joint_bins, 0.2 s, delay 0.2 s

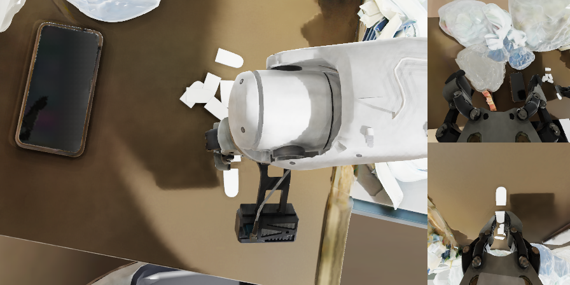R joints -5 -89 -35 -81 -104 -56 -1, 308 25 21, 1 -1 -100, -1 100 -1, 16. L joints 88 -74 -111 -118 56 -24 -65, 455 342 250, 77 -22 -59, -27 -96 1, 120. Camera 157 214 880, 18 -18 -97, -3 -98 18

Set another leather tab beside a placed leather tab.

129 128 126 128 130 129 129 27 128 128 128 128 128 128 128 255
